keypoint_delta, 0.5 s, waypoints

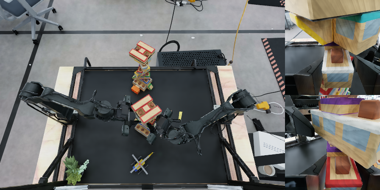R 21 817 240, -81 17 56, 57 1 82, 31. L -6 773 239, 98 18 -1, -1 1 -100, 44. Camera 1010, 0 91 41, 100 0 0

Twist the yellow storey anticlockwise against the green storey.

R500500500518500526482500474 L486497502502499498500499507
